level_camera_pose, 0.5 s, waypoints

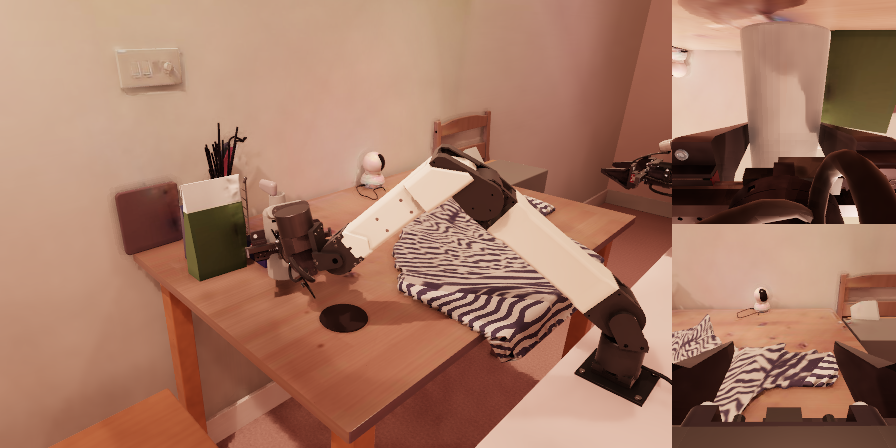R 709 332 1172, -71 5 70, 71 2 71, 88. L -114 396 897, -34 15 93, -93 6 -36, 67. Camera 516, 0 39 92, 100 0 0
R677583543429505570571502571088 L471599474466515593407506464067

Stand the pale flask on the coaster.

L471591474465512593407502464026
